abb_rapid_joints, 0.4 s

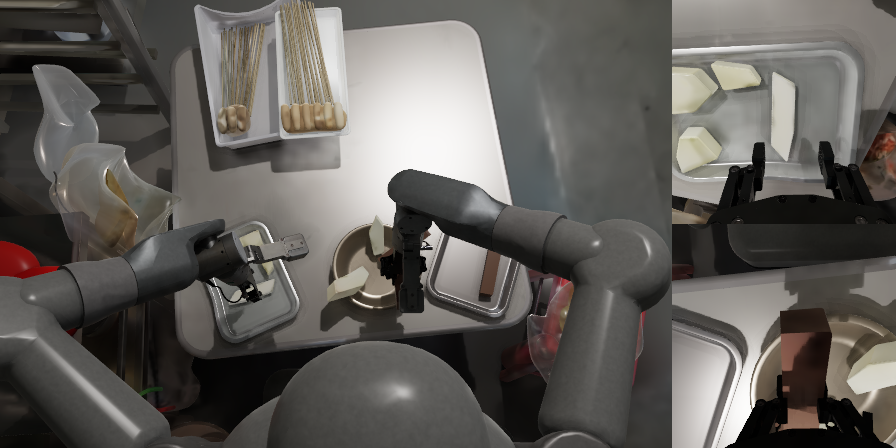R joints 85 19 -118 -78 2 -36 65, 347 -85 126, -29 0 -96, -1 100 1, 20. L joints -100 47 136 -108 -72 46 -9, 340 218 119, 4 -8 -100, -93 -38 -1, 42. Camera 78 29 1347, 30 1 -95, 0 -100 -1
T_ROB_R: MoveAbsJ [85.3,19.2,-118.3,-78.3,2.3,-36.1,64.7], vmax, fine, tool0;
T_ROB_R: g_MoveTo 20.3;
T_ROB_L: MoveAbsJ [-99.7,47.4,136.4,-108.4,-71.9,45.8,-9.5], vmax, fine, tool0;
T_ROB_L: g_MoveTo 42.0;

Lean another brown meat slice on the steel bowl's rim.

T_ROB_R: MoveAbsJ [84.5,13.0,-120.9,-73.6,5.4,-38.8,64.0], vmax, fine, tool0;
T_ROB_R: g_MoveTo 13.8;
T_ROB_L: MoveAbsJ [-93.8,52.1,134.1,-106.1,-62.1,42.8,-14.4], vmax, fine, tool0;
T_ROB_L: g_MoveTo 41.0;
